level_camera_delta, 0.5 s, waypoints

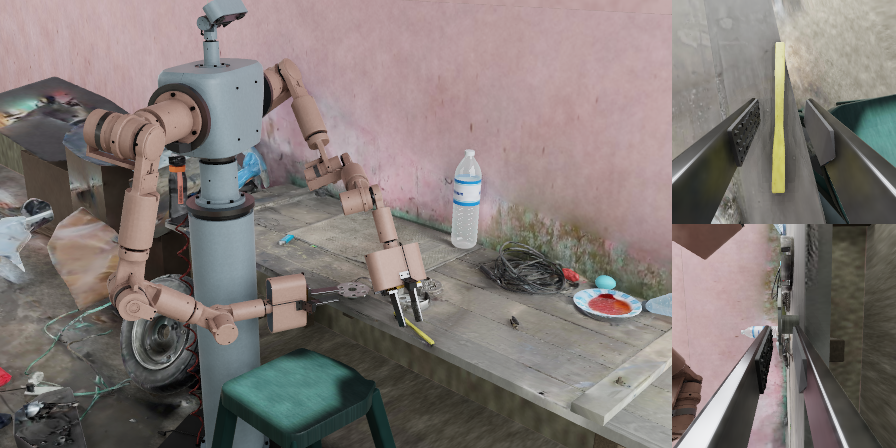R -7 861 1805, 92 0 40, -1 100 1, 18. L 185 855 1648, 25 87 -42, -86 0 -51, 42. Camera 884, 0 34 94, 100 0 0

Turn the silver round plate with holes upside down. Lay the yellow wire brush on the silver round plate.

R514499507500500500499 L503511495499500499499
